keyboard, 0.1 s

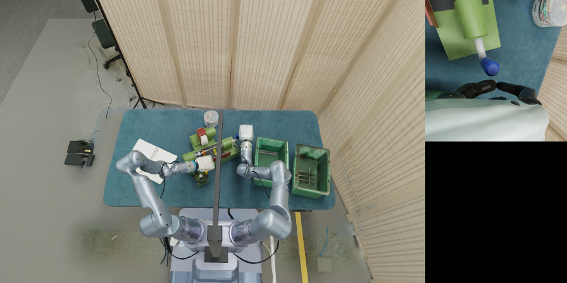R 157 1243 732, -6 94 34, -18 -35 92, 0, tips 2 108 95, -19 116 128, -26 79 87, -42 75 79, -59 69 78. L -60 1276 513, -6 100 5, 99 5 14, 34, tips 3 90 120, 21 121 145, 30 69 105, 44 68 91, 58 62 77. Camera 1407, -2 88 48, 100 2 0

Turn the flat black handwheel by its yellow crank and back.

L> z7
